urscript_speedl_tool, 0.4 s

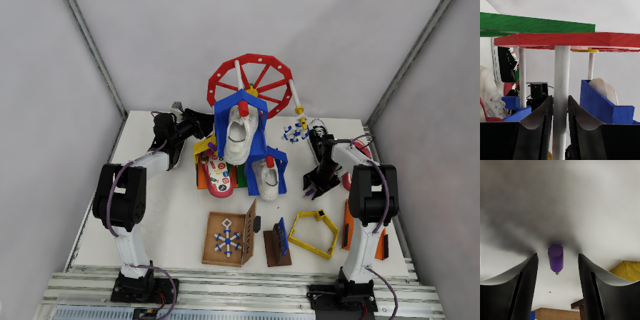R 301 917 486, 0 100 -4, 54 -4 -84, 45. L -63 681 640, 73 -1 68, -5 -100 4, 14. Camera 931, 2 82 57, 100 -3 0

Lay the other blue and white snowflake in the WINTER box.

speedl(in_tool([-0.007, 0.003, -0.134, 0.07, 0.04, -0.02]), a=5) # right
rq_move(120) # right
speedl(in_tool([0.000, 0.000, 0.000, 0.00, 0.00, 0.00]), a=5) # left
rq_move(255) # left
